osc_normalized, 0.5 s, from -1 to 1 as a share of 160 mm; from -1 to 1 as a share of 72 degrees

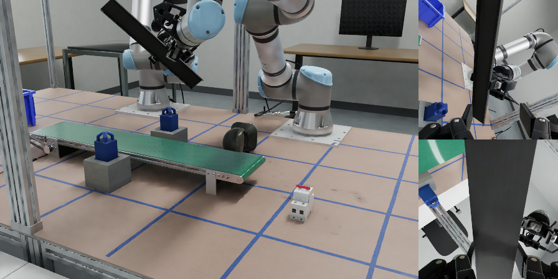R 467 12 335, 88 45 -14, -26 71 65, 52. L 551 122 387, -70 -68 -23, -51 24 83, 65. Camera 1584 780 505, -83 -45 -32, -48 88 0

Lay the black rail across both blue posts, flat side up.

[0.276, -0.026, -0.511, -0.318, 0.335, 0.014, 0.75, 0.173, 0.702, -0.471, 0.384, -0.027, 0.156, -0.46]
